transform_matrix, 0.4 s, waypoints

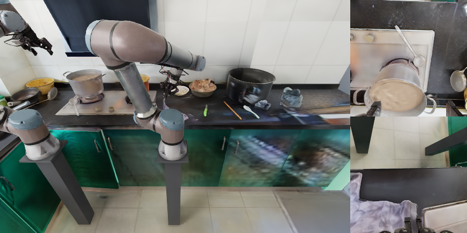R 339 -298 166, 1 38 -93, 5 92 38, 9. L 370 412 431, 48 0 -88, -1 100 -1, 88. Camera -656 -371 676, 83 1 -56, 1 -100 0
right matrix: -0.999 0.049 0.014 0.339 0.051 0.925 0.377 -0.298 0.005 0.377 -0.926 0.166; gripper: 0.009
left matrix: -0.879 -0.015 0.477 0.370 -0.019 1.000 -0.004 0.412 -0.477 -0.012 -0.879 0.431; gripper: 0.088

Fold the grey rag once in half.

right matrix: -0.999 0.048 0.018 0.339 0.051 0.901 0.431 -0.333 0.005 0.431 -0.902 0.171; gripper: 0.000
